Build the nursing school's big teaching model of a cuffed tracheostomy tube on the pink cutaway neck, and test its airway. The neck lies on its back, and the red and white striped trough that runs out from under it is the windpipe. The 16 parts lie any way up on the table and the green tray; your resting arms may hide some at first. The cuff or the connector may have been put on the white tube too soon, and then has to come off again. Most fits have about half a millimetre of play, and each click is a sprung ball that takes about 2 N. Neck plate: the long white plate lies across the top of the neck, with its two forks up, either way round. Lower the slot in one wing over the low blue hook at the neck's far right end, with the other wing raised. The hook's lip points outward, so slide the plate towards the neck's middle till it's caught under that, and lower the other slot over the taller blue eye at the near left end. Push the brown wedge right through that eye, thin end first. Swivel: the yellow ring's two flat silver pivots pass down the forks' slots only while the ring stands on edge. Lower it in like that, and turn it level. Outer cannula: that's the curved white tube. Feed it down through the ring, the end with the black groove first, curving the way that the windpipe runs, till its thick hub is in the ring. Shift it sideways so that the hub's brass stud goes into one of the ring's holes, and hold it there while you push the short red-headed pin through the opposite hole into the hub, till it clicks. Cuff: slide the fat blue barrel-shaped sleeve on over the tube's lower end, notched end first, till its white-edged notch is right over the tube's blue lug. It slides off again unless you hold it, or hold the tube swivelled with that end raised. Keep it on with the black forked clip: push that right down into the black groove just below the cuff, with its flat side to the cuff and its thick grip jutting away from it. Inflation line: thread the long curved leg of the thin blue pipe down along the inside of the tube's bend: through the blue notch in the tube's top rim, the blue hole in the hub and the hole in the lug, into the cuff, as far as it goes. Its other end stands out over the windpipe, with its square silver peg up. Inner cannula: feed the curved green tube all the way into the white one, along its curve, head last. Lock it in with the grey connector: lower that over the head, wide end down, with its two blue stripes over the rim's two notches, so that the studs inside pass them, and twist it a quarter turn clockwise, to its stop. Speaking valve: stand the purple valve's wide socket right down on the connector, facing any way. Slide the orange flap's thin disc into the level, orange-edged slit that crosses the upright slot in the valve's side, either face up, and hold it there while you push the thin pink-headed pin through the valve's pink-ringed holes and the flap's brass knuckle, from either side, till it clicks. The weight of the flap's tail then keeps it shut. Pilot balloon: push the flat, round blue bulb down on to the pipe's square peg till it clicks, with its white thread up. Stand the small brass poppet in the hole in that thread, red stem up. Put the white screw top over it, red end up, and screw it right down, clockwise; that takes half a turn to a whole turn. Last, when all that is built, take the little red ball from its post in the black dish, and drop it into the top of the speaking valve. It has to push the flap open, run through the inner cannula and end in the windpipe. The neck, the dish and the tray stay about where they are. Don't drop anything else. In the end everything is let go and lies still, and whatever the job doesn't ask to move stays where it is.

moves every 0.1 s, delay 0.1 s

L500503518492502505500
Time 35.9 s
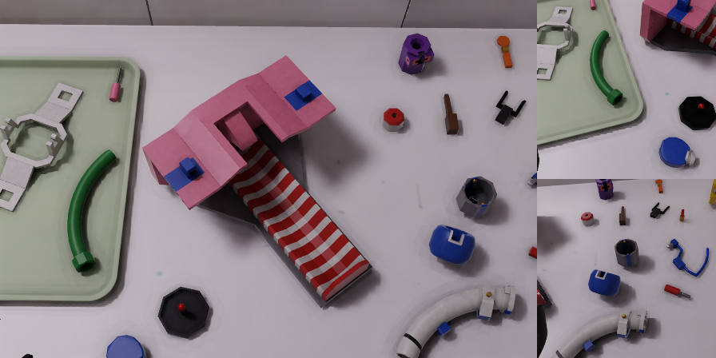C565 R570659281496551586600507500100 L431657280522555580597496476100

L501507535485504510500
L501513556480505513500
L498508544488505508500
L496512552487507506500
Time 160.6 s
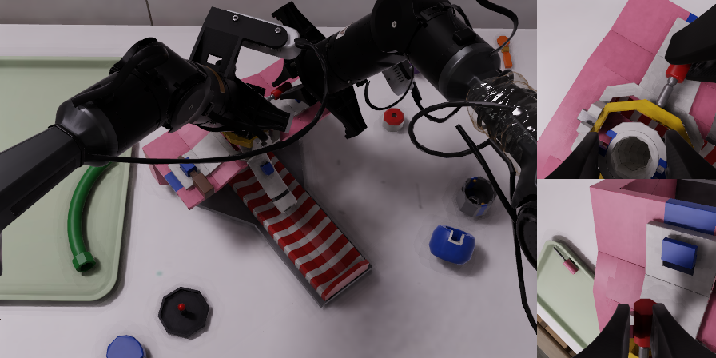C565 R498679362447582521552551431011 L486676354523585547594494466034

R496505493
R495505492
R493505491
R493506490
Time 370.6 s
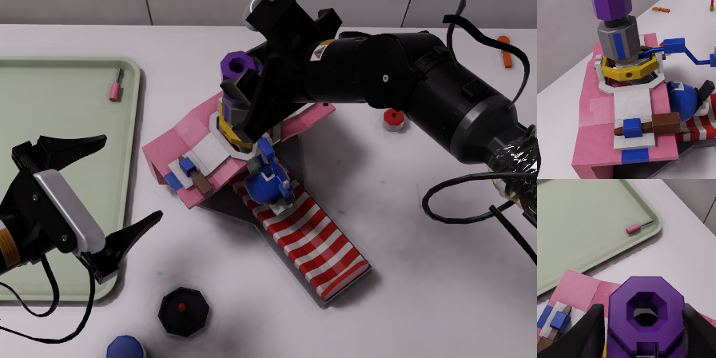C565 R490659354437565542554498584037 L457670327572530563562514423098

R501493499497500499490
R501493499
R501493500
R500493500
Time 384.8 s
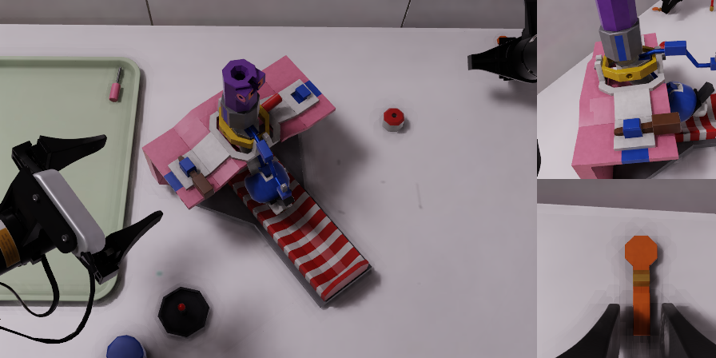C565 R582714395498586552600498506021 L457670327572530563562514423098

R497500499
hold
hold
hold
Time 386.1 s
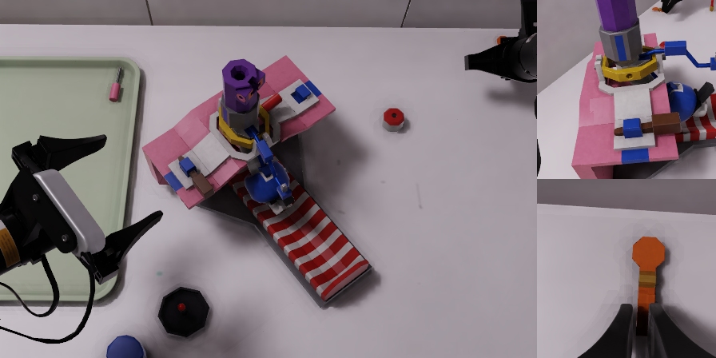C565 R581714395499585552600498506008 L457670327572530563562514423098

hold
hold
hold
R497484497500499500492 L494506514498494498500
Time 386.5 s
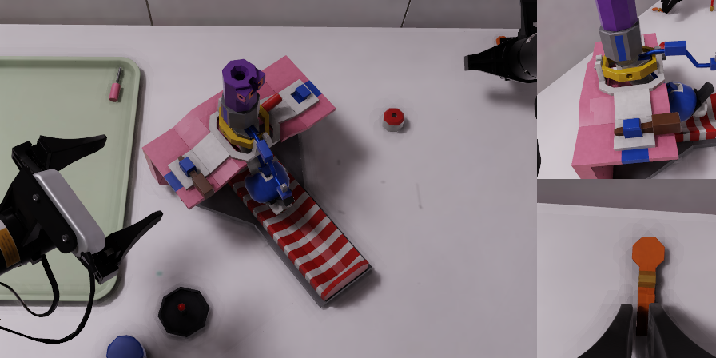C565 R581714395498585552600498506008 L457670327572530563562514423098

R494468495499497501492 L487512528495488497500
R478459480497490504492 L477520546493481496493
R462458465496482506492 L471527557491476495493
R449460454496477509492 L465532561491472494462
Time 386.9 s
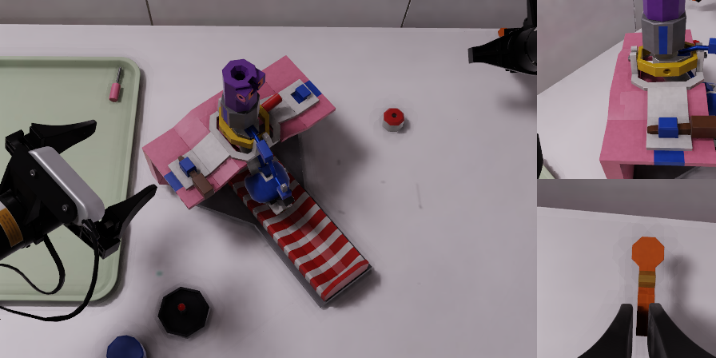C565 R578704392494586551599500512008 L453673337564530571573508432094

R443462449497474510492 L461534561491470493465
R443462448499473511492 L459539558491469494460
R443461448502472512492 L457543555490469494463
R444460447505472513492 L461548553492471499476
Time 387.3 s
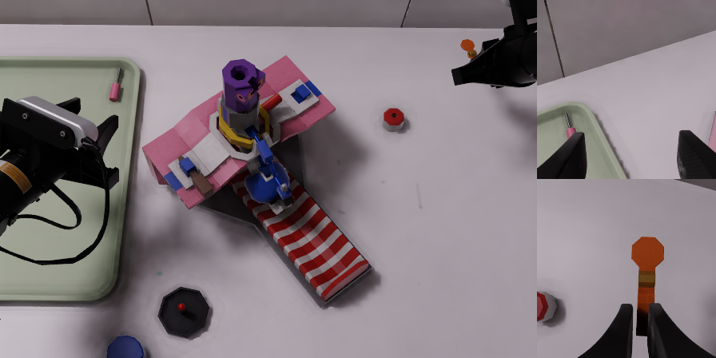C565 R563691377471584545592512538008 L442684357539534585591495460040

R444459447507472514492 L465550552494473503492
R445457446510473515492 L486552542495480506500
R446456446512473515492 L504552532494485506500
R447455445515474516492 L517544518494491504500
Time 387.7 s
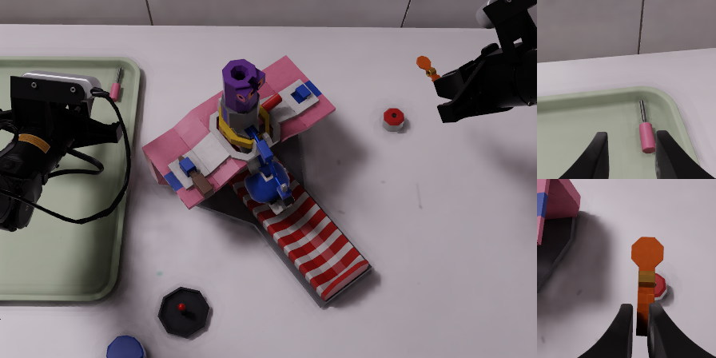C565 R547677361446574541575519564008 L433699374513540591599495487024

R448454445517475517492 L521536507494494502500
R452455448518478517492 L513523501496497501500
R456456451518480517492 L506513499497498501500
R465464459516484515492 L501507499
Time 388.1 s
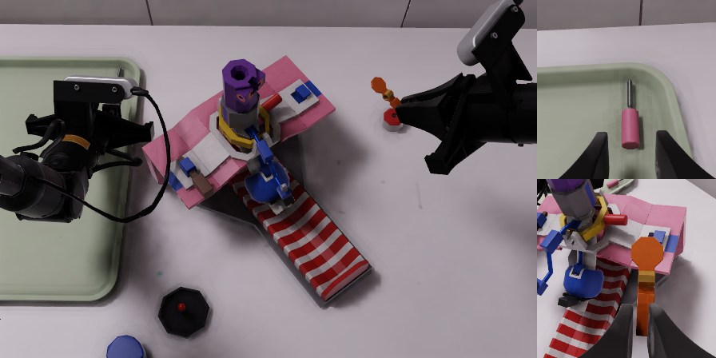C565 R533664345426555538554515583008 L439709377507545589600497494024

R473470466513487512492 L501505499
R483481479508491508492 L502505498
R489489488503494505492 L502505498
R493495493501496503492 L502504498
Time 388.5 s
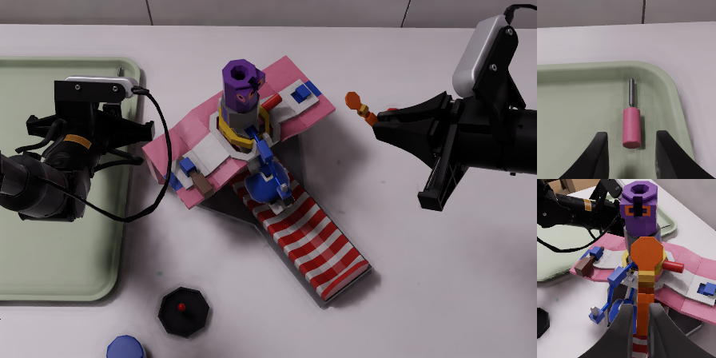C565 R526656336416541536543508590008 L439709377506545589600497495024

R494497494500497502492 L501503499
R494497495499497502492
R495497495499497502492
R496497496499497502492
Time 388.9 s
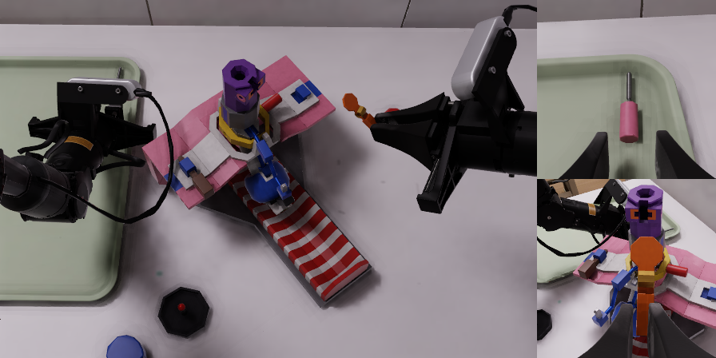C565 R525656336416541535542508591008 L439710377506546589600498495024

R497498498
R498499500
hold
hold
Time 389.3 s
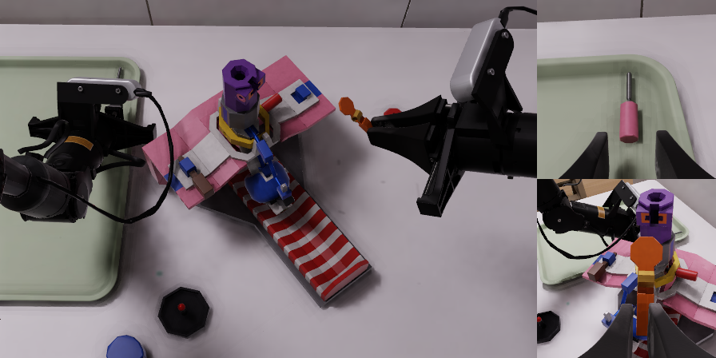C565 R525655335414539533540509591008 L439710377506546589600498495024

hold
hold
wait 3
L499503505500501499500
L499505510
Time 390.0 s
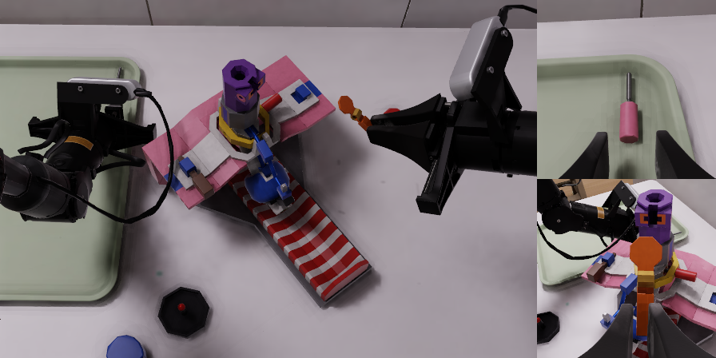C565 R524655335414539533539509591008 L439710377506546589600498495024

L498507512500501498500
L497505508
L497504507
L498504507
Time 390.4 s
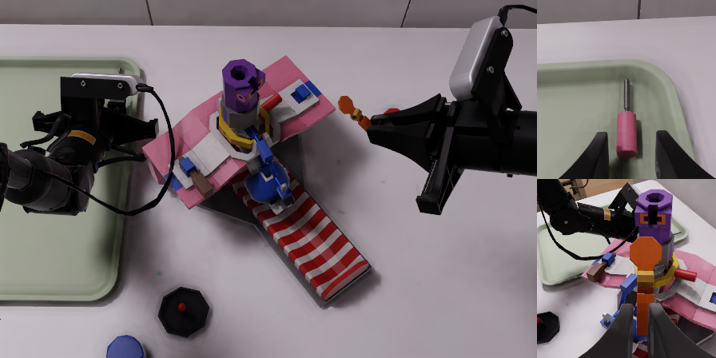C565 R524655335414539533539509591008 L440712380507546589600497494024

L498504508
L498504507
L498503506
L498503506
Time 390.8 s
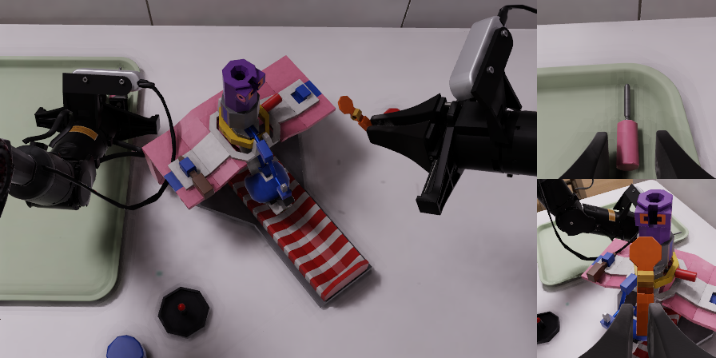C565 R524655335414539533539509591008 L440714383508546588600496493024

L498502504
L498501502
L497500501
L497500501
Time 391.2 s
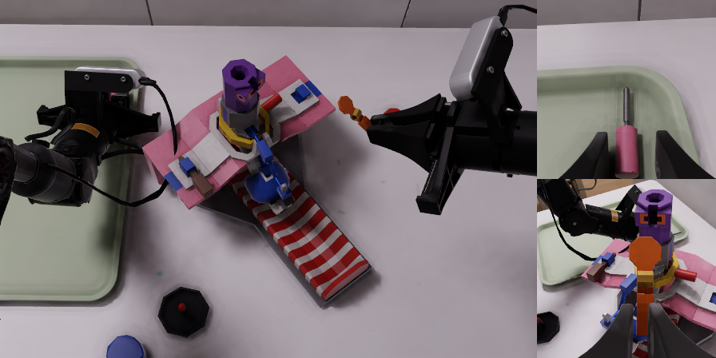C565 R524655335414539533539509591008 L440714384508546588600496493024

L498500501
hold
hold
hold
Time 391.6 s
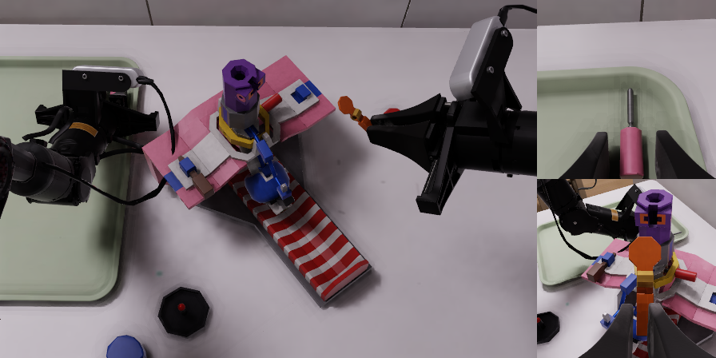C565 R524655335414539533539509591008 L440714384508546588600496494024

L500500500500501500481
L500500500500501500481
L500500500500500500493
hold
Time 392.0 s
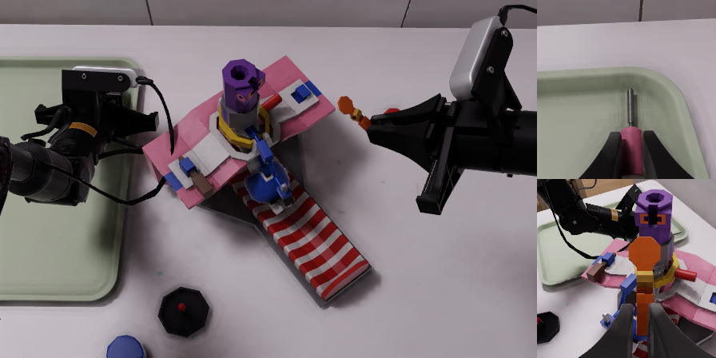C565 R524655335414539533539509591008 L439714384508546588600496493011

hold
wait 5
R492504500494498492492 L499484499500499498490
R484509501488495484492 L498468499500498495490
R476514506485498471492 L498452492502493480490
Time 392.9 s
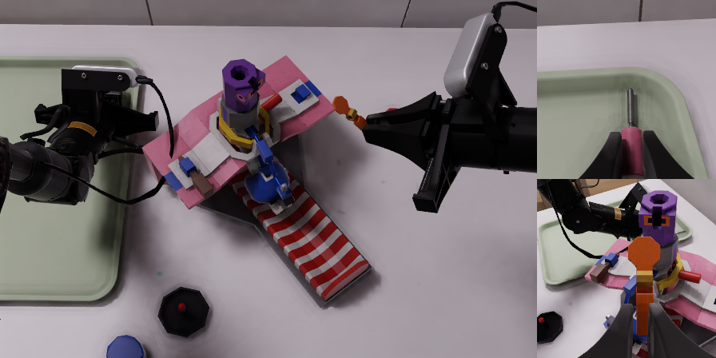C565 R522655335415543529537511592008 L440713384508547588600495493011

R473518511485502462492 L498443486503489467490
R474514519492510460492 L512444469503500472490
R476510526498517462492 L528447455504512483490
R481508527503516474493 L539450445508525498490
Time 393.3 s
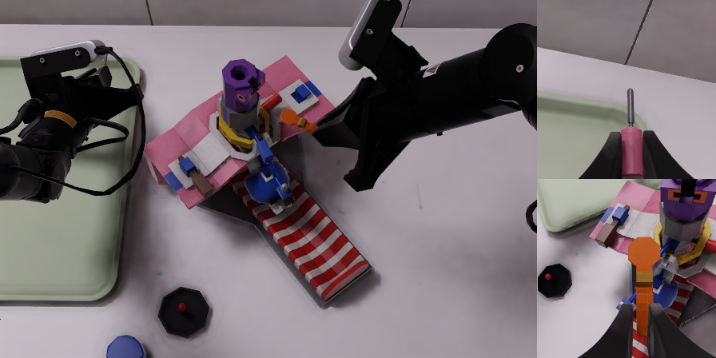C565 R511657337438576519540511591008 L440696378514542590595468500011

R484507525505512485493 L544450441511532506490
R492506516503506494493 L543450439514534508490
R497502510503503498493 L541450437515532506490
R500498506503501499492 L539455433514531504490
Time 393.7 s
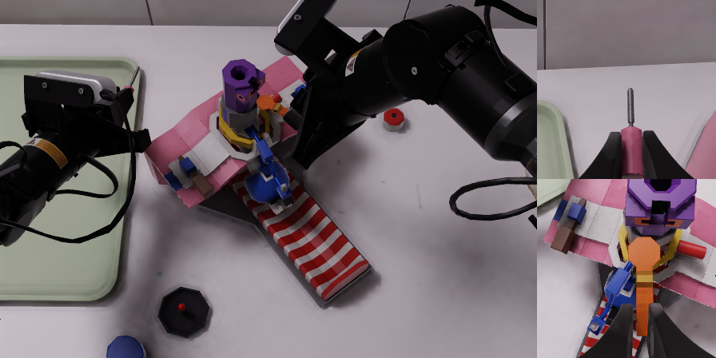C565 R505659342455586525551501586008 L453680359542534584590475465011

R501497506503501499492 L538459430513531503490
R501497506503501500492 L534463432512528501490
R501498505 L531466434510526500490
R501498504 L524473445507521499490
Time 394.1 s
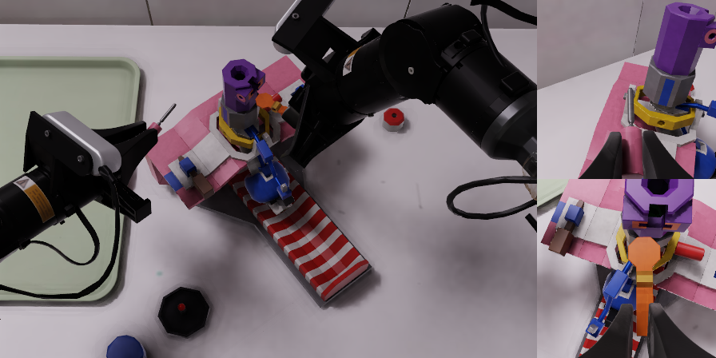C565 R505659342456586526551501586008 L463666338567524570574486434011

R501498504 L518479455505516498490
R500498503 L510488472503509498490
R500498502 L505495485501505498490
L502498493
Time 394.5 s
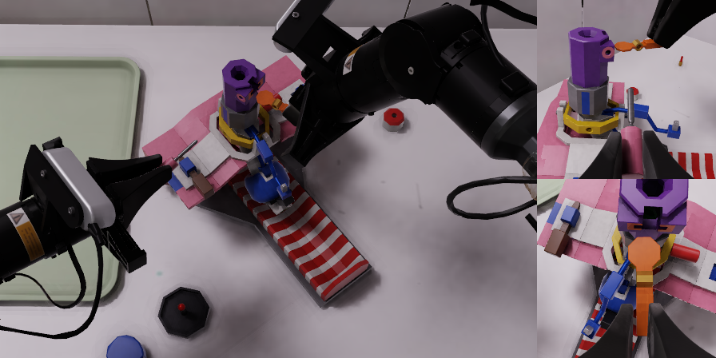C565 R505659343456585527552499586008 L468660326578519560562490422011

L501498495
L501499496
L501499496
L501499496
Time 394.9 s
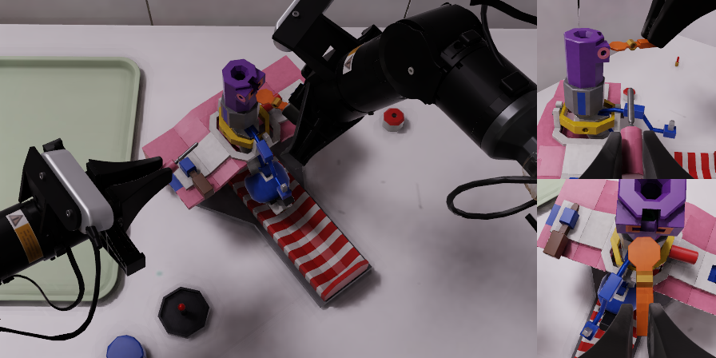C565 R505659343456585528552499586008 L468660325578519559561489422011

L501499497
hold
hold
hold
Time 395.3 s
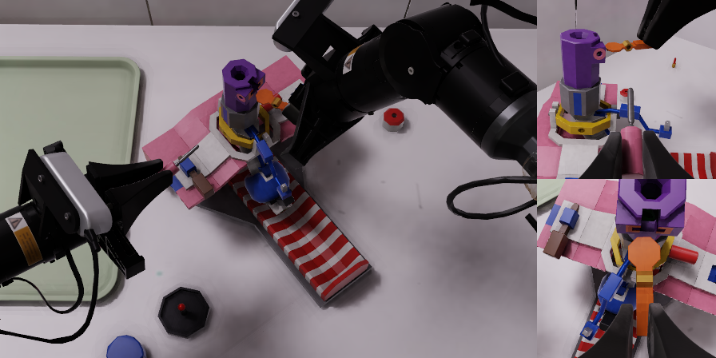C565 R505659343456585528552499586008 L468660324579518559561489422011

hold
R501499501499503502492
R500499502498506504492
R500500501499505503492
R500501500499503502492
hold
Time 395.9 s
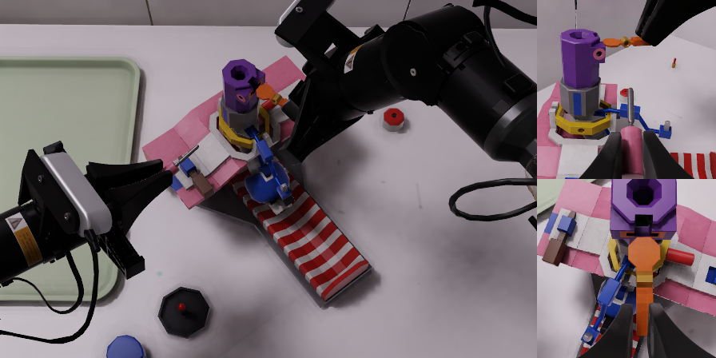C565 R505658344455584530555500583008 L468660324579518559561489422011

R500502499
R500502499
R500502499
hold
hold
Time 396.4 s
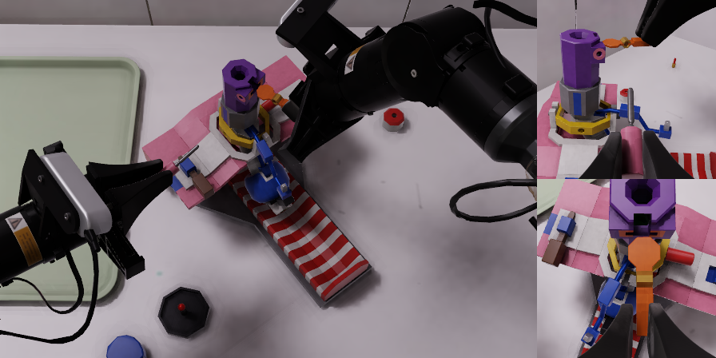C565 R505659344455584530556501583008 L468660324579518559561489422011

hold
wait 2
R500501499499500500492
R500502499498501500492
R498502500499500500492
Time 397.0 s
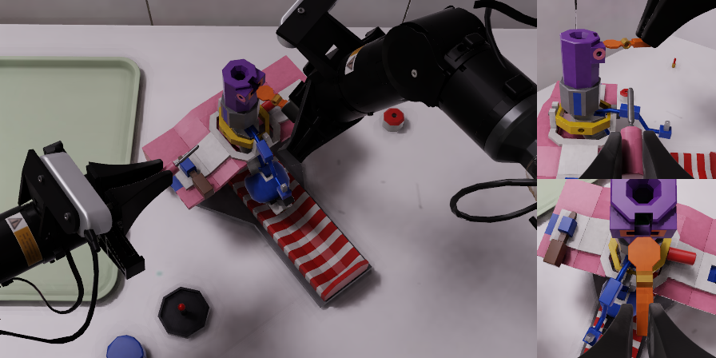C565 R505659344454584529556501583008 L468660324579518559561489422011

R496501501
R495501501
R494501502
R493501503
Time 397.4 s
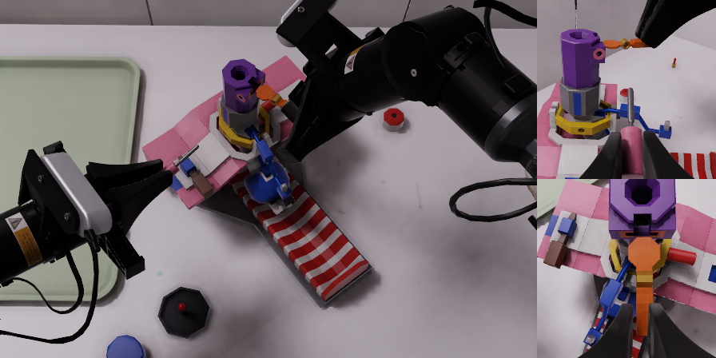C565 R505659344454584529557502582008 L468660324579518559561489422011

R493501503
R494501502
R495501501
R496500500
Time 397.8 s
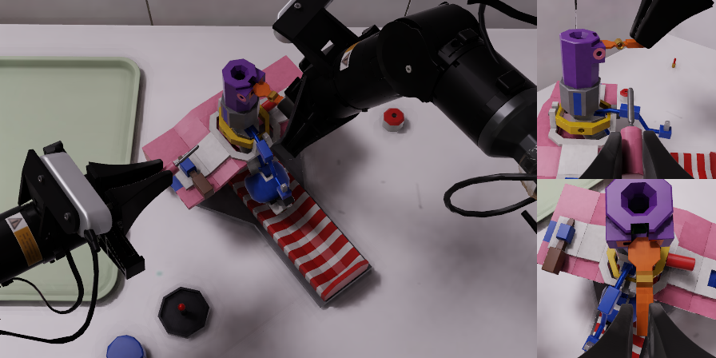C565 R504659345454584529557503582008 L468660324579518559561489422011

R496501499
R497501499
R498501499
hold
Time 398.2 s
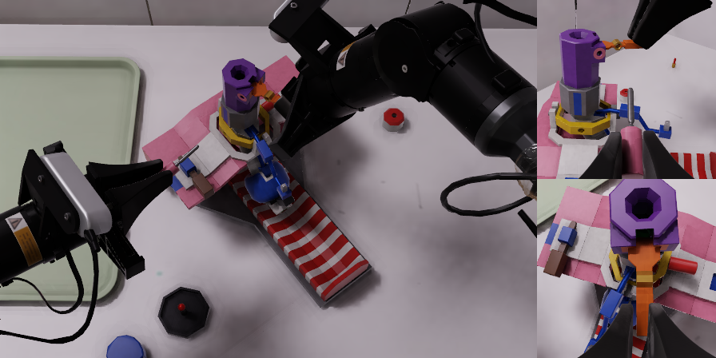C565 R503659345454584529557503582008 L468660324579518559561489422011

hold
hold
hold
hold
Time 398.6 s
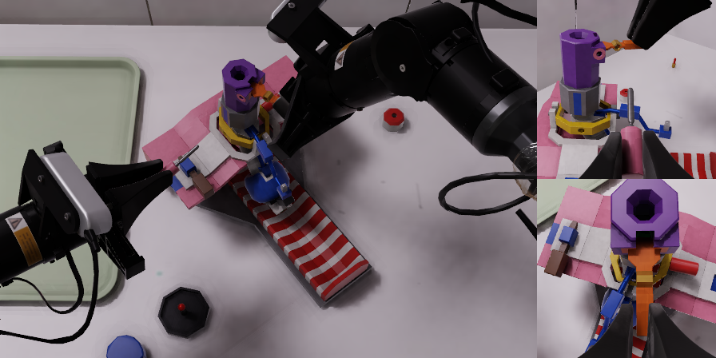C565 R502659345454584529556502583008 L468660324579518559561489422011

hold
R498500501
R495500503
R493500504
R493500504
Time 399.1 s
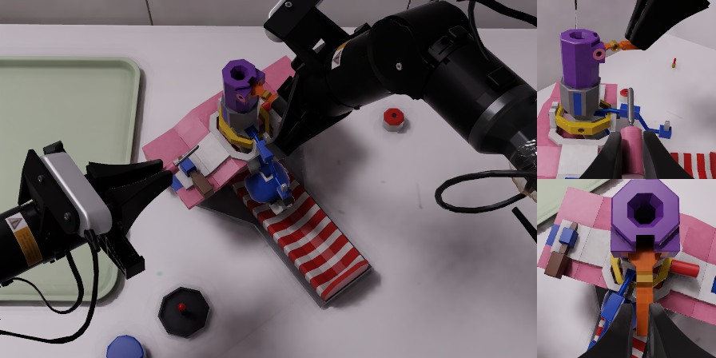C565 R502659345454584529556502583008 L468660324579518559561489422011

R493500504
R493500505
R493500505
R494500504
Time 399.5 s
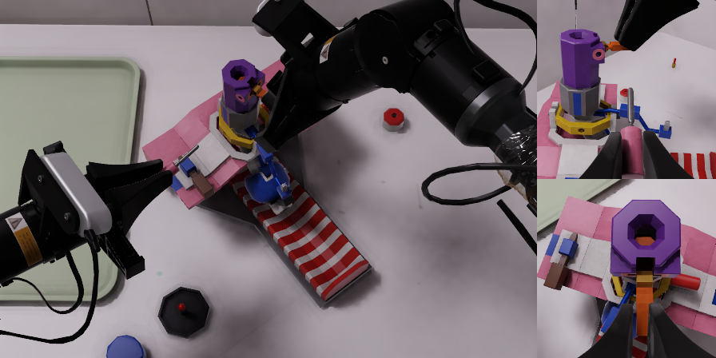C565 R499659347454584529556502583008 L468660324579518559561489422011

R496500503
R498500501
hold
hold
